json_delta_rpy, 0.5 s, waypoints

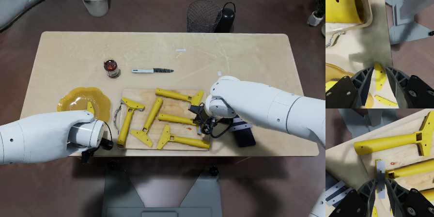R 437 -140 57, 3 8 -100, 28 96 9, 17. L 320 273 15, 3 17 -99, -99 13 -1, 27. Camera 154 11 851, 38 1 -93, 6 -100 2

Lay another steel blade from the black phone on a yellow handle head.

{"right": {"position": {"x": 1.1, "y": 3.4, "z": -9.5}, "rotation": {"roll": 0.2, "pitch": -0.1, "yaw": -0.1}, "grip": 0.16}, "left": {"position": {"x": 0.9, "y": -1.1, "z": -2.9}, "grip": 0.34}}
